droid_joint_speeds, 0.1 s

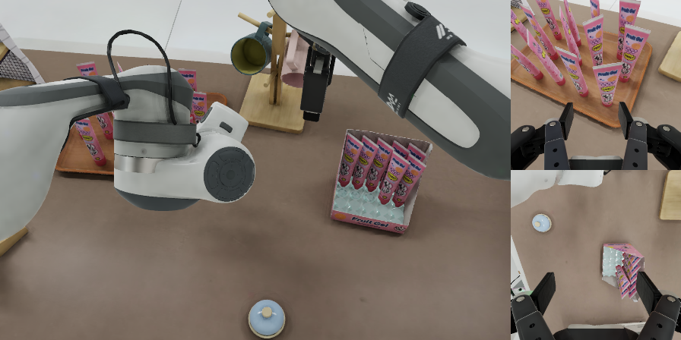R joints 67 14 -33 -71 6 83 -47, 462 -24 381, 0 1 -100, 99 -11 0, 87. L joints -17 -4 -25 -134 63 133 -106, 526 209 146, 61 39 -69, 47 -88 -8, 57. Camera 2 2 851, 57 7 -82, 12 -99 -1

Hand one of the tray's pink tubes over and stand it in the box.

[0.00, 0.00, 0.00, 0.00, 0.00, 0.00, 0.00, 0.00, -0.05, 0.25, -0.08, 0.04, 0.38, -0.27, -0.50, 0.34]
